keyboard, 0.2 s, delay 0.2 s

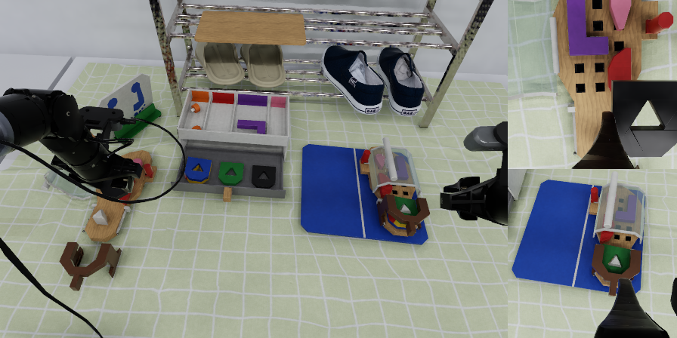R 309 375 275, -2 76 65, 100 0 4, 31. L -248 488 370, 3 97 23, 99 -1 -12, 51. Camera 579, 2 77 64, 100 -2 0

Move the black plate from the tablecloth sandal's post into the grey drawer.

L> d49 f1 w22 e2 x41
